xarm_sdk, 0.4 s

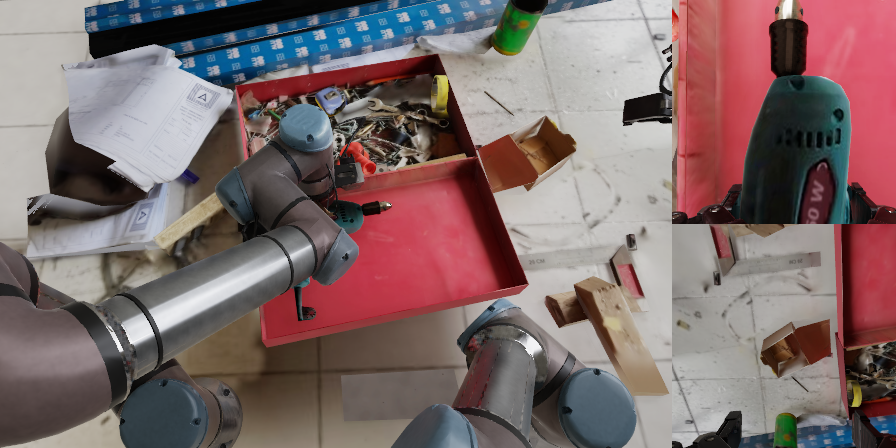R 370 -388 414, 48 -2 -88, 4 100 0, 87. L 365 95 76, -8 -1 -100, -98 -16 8, 83. Camera 3 56 944, 38 0 -92, -2 -100 -1
right.set_servo_cartesian([370.5, -387.8, 414.2, -179.8, 28.4, 178.0])
right.set_gripper_position(846)
left.set_servo_cartesian([365.5, 94.7, 76.0, 175.5, 0.3, -81.0])
left.set_gripper_position(802)

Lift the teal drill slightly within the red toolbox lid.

left.set_servo_cartesian([365.6, 93.5, 72.5, 175.5, 0.3, -81.0])
left.set_gripper_position(414)
